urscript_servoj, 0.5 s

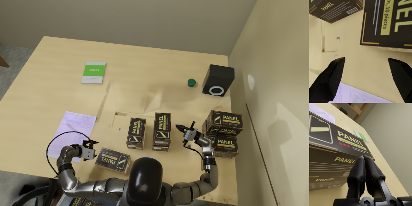R joints -36 -56 9 13 30 -23 56, 343 -125 192, 45 89 -8, 72 -31 62, 0. L joints 12 83 11 32 -27 -57 -69, 210 309 93, 39 -56 -73, -86 7 -51, 67. Camera -100 -15 1121, 53 2 -85, 8 -100 2
servoj([-0.6370, -0.9828, 0.1579, 0.2215, 0.5222, -0.4100, 0.9750]) # right
rq_move(255) # right
servoj([0.2057, 1.4417, 0.1897, 0.5625, -0.4626, -1.0004, -1.2093]) # left
rq_move(47) # left

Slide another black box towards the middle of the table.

servoj([0.2741, 1.4348, 0.2181, 0.5976, -0.3377, -1.0886, -1.1569]) # left
rq_move(50) # left
